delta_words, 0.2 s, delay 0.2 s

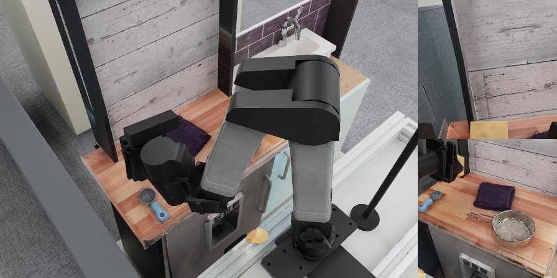R -157 632 487, -58 16 80, 82 11 57, 33. Camera 706, 0 77 64, 100 0 0

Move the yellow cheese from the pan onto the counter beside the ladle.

R right 7 down 44 away 1 tipaway 6 cw 2 tipright 5 close 11
